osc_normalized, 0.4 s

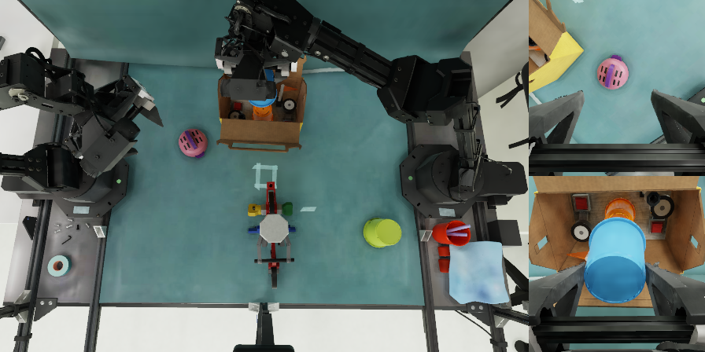R 185 8 236, 2 -6 -100, 8 100 -6, 57. L 37 228 274, -1 -30 -95, -68 70 -22, 66. Camera -152 -1 784, 21 0 -98, 0 -100 0

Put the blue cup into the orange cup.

[-0.002, -0.003, -0.181, 0.000, 0.000, 0.000, 0.51, 0.000, 0.000, 0.000, 0.000, 0.000, 0.000, -1.00]
